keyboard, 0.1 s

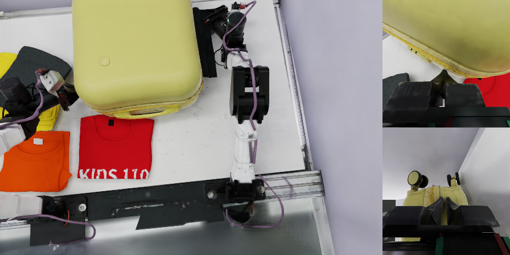R 14 800 584, -60 12 79, 2 99 -14, 9. L -366 794 291, 75 31 58, 63 -5 -78, 0. Camera 885, 0 98 20, 100 0 0

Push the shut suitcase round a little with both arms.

R> r3 w1 i1 x1 L> a1 r1
